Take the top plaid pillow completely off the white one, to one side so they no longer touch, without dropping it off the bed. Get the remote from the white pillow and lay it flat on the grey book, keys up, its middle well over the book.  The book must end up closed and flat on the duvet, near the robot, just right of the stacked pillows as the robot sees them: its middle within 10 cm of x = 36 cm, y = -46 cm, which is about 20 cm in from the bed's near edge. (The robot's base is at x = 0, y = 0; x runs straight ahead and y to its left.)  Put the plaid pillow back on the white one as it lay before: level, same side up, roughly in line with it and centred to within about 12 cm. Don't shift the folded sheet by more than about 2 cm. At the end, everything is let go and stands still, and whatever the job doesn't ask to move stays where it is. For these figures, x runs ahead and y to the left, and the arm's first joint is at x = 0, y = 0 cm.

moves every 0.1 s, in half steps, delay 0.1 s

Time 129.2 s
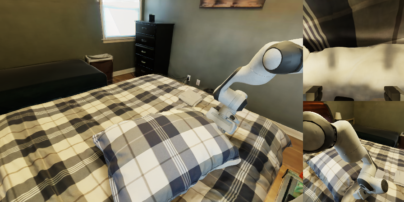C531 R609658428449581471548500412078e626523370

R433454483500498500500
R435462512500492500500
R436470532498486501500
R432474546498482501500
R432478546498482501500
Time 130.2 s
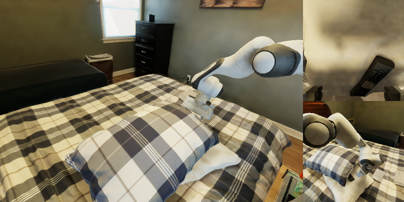C531 R574645440457581460569500427078e614527369

R424500539498480501500
R423498536498480501500
R424500533498480499500
R422500527501480498500
R422500525503480497500
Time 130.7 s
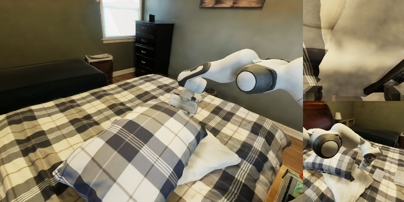C531 R554645448466581453581500442078e607544373

R433500520514484492500
R442500516525484485500
R447500510533486483500
R446498506533486483500
R448502506531486483500
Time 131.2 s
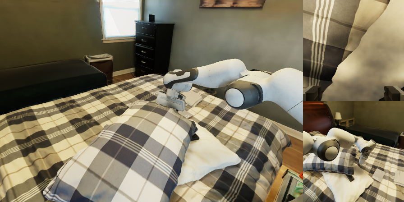C531 R537646453482592466589501455078e598556370

R448502506531486483500
R434502501532482487500
R425504498532480489500
R423504490528480490500
R424504486528480490500
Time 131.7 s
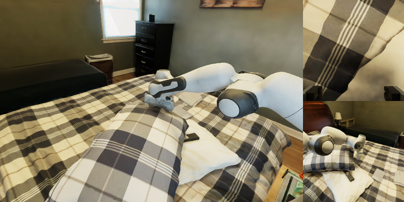C531 R520646453497600493596500471078e587557363

R440502469512484497500
R456502452494490502500
R480500441476496504500
R488496433469498506500
R490498434471500506500
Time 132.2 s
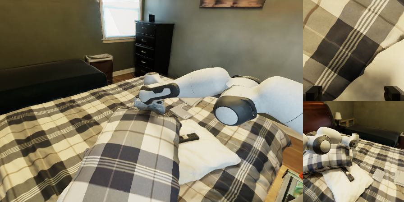C531 R507647442499600491598499481078e582559358

R492502446477500506500
R495502458481500505500
R496502462482500503500
R497498480490500503500
R497498490
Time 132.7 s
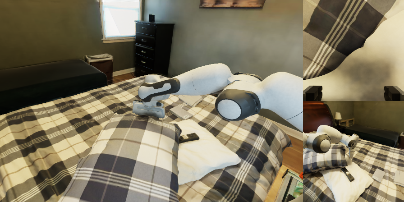C531 R506648430496596474598499482078e582556358

hold
hold
hold
hold
R498514486494500502500
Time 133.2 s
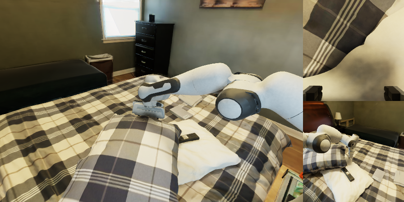C531 R505648429495596473598500482078e582555358

R497530474490502503500
R496538462490502501500
R495532458492502502500
R490514441
R492504425
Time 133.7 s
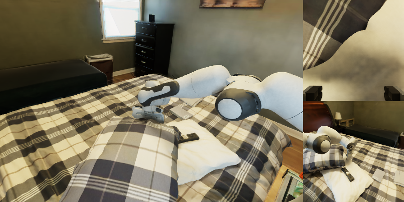C531 R504654421493594466598500480078e581554357

R493500413
R495502412
R496504416
R494502417500504500500
R493504415
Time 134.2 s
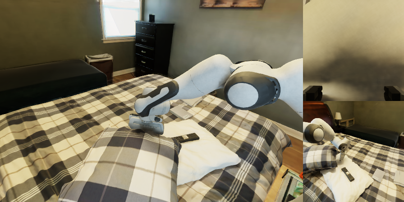C531 R502654399493594466598500480078e578539349

R493508415
R494512417
R494512417
R494512417502502499500
R493510415
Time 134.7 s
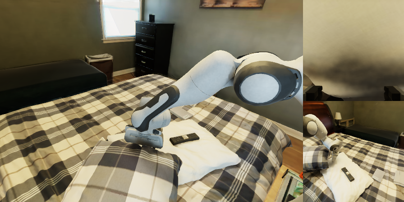C531 R499656377493594466598500479078e576531341

R493510415
R493512415500502500500
R492514419
R492516417
R489514416
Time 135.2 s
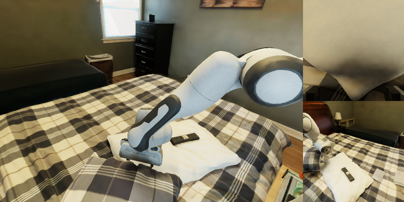C531 R497659355493594466598500478078e574527333

R486506419
R486502419
R487500421
R488502425
R490504426
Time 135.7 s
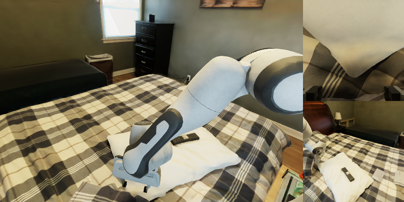C531 R494660333493594466598500478078e571526325

R492504442
R493504452
R494504464
R495504466
R497504480
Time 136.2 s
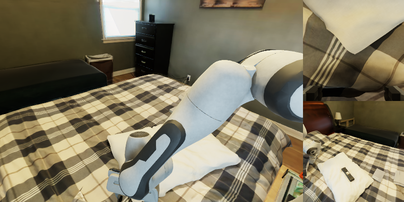C531 R492661320492594466598500478078e569525319

R500504492
hold
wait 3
R503460520
R507416540
R521398561501498498472
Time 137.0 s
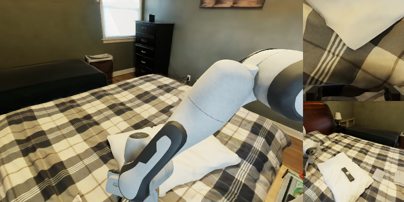C531 R491657320492594467597500478078e570523319

R531418568505496496472
R548472586512490497486
R558494600516484500508
R568502614518482499500
R569502616520482499500
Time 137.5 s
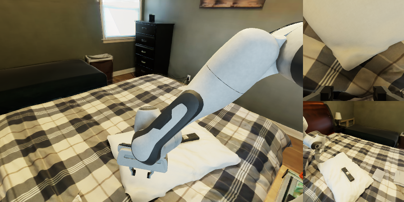C531 R502644342495597474599501486050e579512322

R568504612520482497500
R568506612520482497500
R568504614518482499500
R567504616520482499500
R568504614520482499500
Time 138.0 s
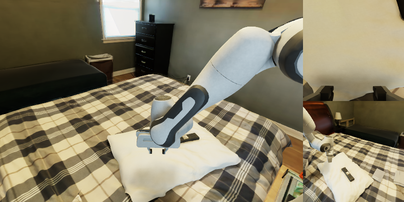C531 R520645373500600491600501504050e583510329

R566506613520482499500
R564508613518482499500
R567508616518482499500
R565508617520482499500
R563508616520482499500
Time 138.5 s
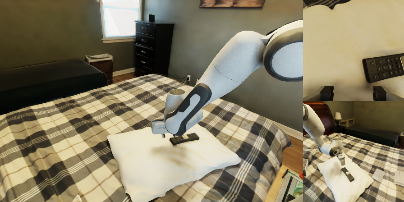C531 R537647403500600509598498520050e587513338

R563508616520482497500
R563508616518482497500
R565506617518482499500
R563508618518480499500
R563508616520480499500
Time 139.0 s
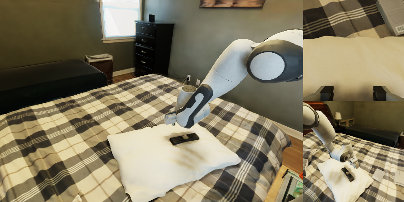C531 R555648434499596527593491536050e592520351

R561508616518482499500
R560508614519482501500
R561508618519482501500
R562508620518482499500
R559510617518482499500
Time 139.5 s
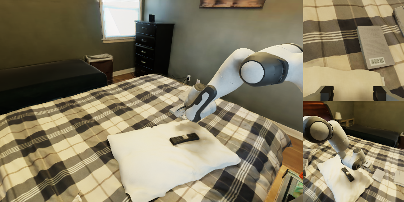C531 R573650464494590543586482549050e602531365

R529504569511488501500
R506502521
R485498490
R493494496
R509498502
